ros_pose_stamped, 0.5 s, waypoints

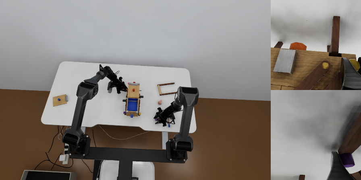R 219 -200 19, -15 47 -87, -96 -27 2, 36. L 434 50 96, -8 -62 -78, 100 -1 -9, 16. Camera -146 -27 1200, 47 0 -89, 5 -100 2
right_pose: {position: {x: 0.2195, y: -0.1996, z: 0.0188}, orientation: {x: -0.768, y: 0.588, z: 0.206, w: 0.145}}
right_gripper: {position: 0.0364}
left_pose: {position: {x: 0.4344, y: 0.0505, z: 0.0959}, orientation: {x: 0.660, y: 0.675, z: -0.262, w: 0.201}}
left_gripper: {position: 0.0157}

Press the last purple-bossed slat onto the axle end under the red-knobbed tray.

right_pose: {position: {x: 0.2252, y: -0.1984, z: 0.0187}, orientation: {x: -0.771, y: 0.585, z: 0.198, w: 0.153}}
right_gripper: {position: 0.0376}
left_pose: {position: {x: 0.4344, y: 0.0505, z: 0.0959}, orientation: {x: 0.660, y: 0.675, z: -0.263, w: 0.200}}
left_gripper: {position: 0.0000}
